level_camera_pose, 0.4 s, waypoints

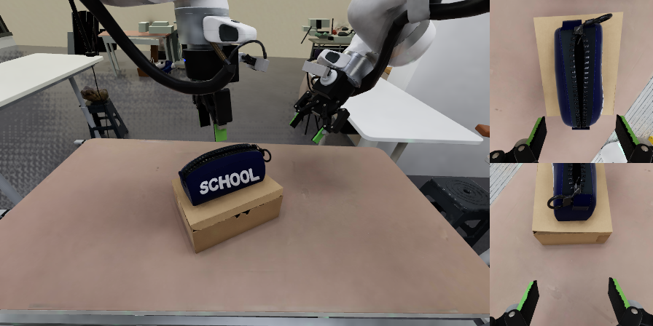R 171 291 508, -54 79 -30, -48 0 87, 87. L -61 237 404, 5 99 -10, 48 -11 -87, 87. Camera 484, 3 62 78, 100 -4 0
R543573377446579470452500587087 L485559351505599490548489413087

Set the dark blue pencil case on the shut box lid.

R543573377446579470452500588087 L483558350505599490548489413088
